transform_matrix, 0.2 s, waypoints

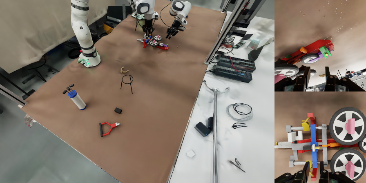R 346 -28 119, 0 0 -100, 100 -2 0, 26. L 539 57 106, -18 -75 -64, 87 -42 25, 33. Camera 855 -1124 852, -29 49 -82, 87 49 -2
right matrix: 0.016 1.000 -0.001 0.346 1.000 -0.016 0.000 -0.028 0.000 -0.001 -1.000 0.119; gripper: 0.026
left matrix: 0.456 0.872 -0.179 0.539 0.509 -0.420 -0.751 0.057 -0.730 0.252 -0.635 0.106; gripper: 0.033

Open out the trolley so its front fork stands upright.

right matrix: 0.013 1.000 0.003 0.341 1.000 -0.013 0.007 -0.027 0.007 0.003 -1.000 0.104
left matrix: 0.265 0.964 -0.018 0.558 0.674 -0.198 -0.711 0.047 -0.689 0.176 -0.703 0.090; gripper: 0.032
